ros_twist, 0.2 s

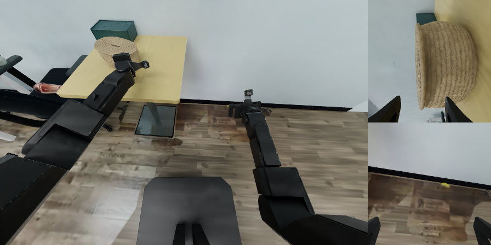R 617 -279 -70, 86 -10 -50, -1 -99 17, 99. L 781 315 88, 94 31 -13, -13 0 -99, 46. Base. Camera 219 25 428, 50 0 -86, 0 -100 0

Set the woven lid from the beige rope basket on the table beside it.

right_twist: {linear: {x: 0.000, y: 0.000, z: 0.000}, angular: {x: 0.00, y: 0.00, z: 0.00}}
right_gripper: {position: 0.099}
left_twist: {linear: {x: 0.059, y: -0.001, z: 0.002}, angular: {x: -0.02, y: -0.03, z: -0.06}}
left_gripper: {position: 0.046}
cmd_vel: {linear: {x: 0.000, y: 0.000}, angular: {z: 0.00}}
